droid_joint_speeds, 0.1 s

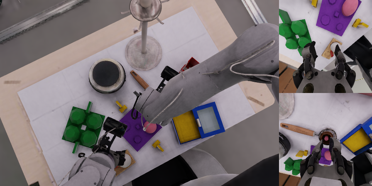R joints -9 -77 -40 -85 136 23 -57, 321 -116 47, 12 -21 -97, -87 -50 0, 20. L joints 56 -45 -13 -112 50 17 -55, 249 107 92, 18 -23 -95, -78 -63 0, 59. Camera 230 20 1024, 16 -8 -98, -46 -89 0

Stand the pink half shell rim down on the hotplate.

[0.05, 0.02, 0.02, -0.05, 0.02, 0.00, -0.03, 0.84, 0.00, 0.00, 0.00, 0.00, 0.00, 0.00, 0.00, 0.50]
